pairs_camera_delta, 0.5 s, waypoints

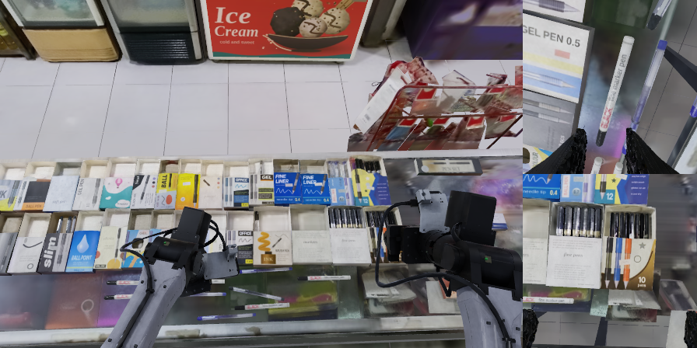R 301 129 743, -5 1 100, 100 -2 5, 93. L -145 229 835, 0 37 93, 22 91 -36, 27. Camera 934, 1 -48 -88

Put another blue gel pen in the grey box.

R: position x=+0 y=+0 z=+0 rotation rx=+0.0 ry=+0.1 rz=+0.0 grip=+1 | L: position x=+44 y=+30 z=+11 rotation rx=-0.4 ry=+8.0 rz=+8.3 grip=+1
